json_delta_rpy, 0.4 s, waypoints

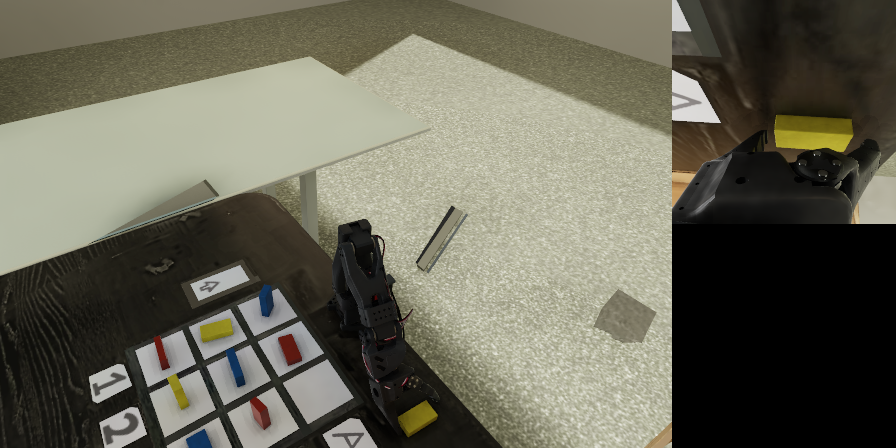R 21 235 14, 6 59 -81, -100 -1 -9, 73. Camera 278 481 703, -36 -68 -64, -88 47 0

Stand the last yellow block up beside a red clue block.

{"arm": {"position": {"x": 0.2, "y": -1.0, "z": 0.4}, "rotation": {"roll": 15.9, "pitch": -3.0, "yaw": 0.6}, "grip": 0.64}}
